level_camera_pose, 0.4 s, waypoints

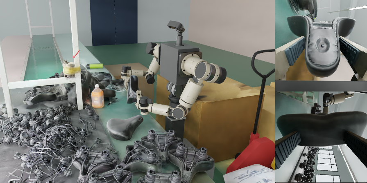R -61 722 2093, 24 1 -97, 11 -99 2, 76. L -7 725 1893, -18 -2 98, 12 -99 0, 61. Camera 884, 0 34 94, 100 0 0
R485681773524501403511401502076 L498681723482498598512401500061

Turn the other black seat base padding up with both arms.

R485680773521501402500400499076 L499681723479498598501400498055
